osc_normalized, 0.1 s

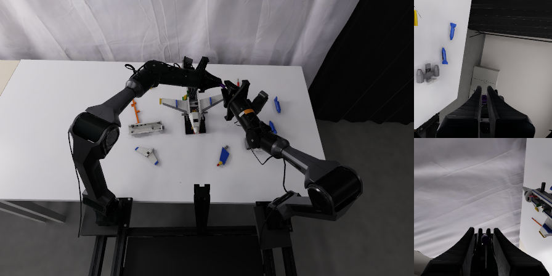R 358 -102 304, 91 41 -7, -19 26 -95, 26. L 379 -67 308, 18 -93 -33, 18 -30 94, 7. Camera -191 -29 918, 49 -1 -87, 2 -100 2

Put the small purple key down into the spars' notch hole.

[0.000, 0.000, 0.000, 0.000, 0.000, 0.000, 0.48, 0.000, 0.000, 0.000, 0.000, 0.000, 0.000, 1.00]
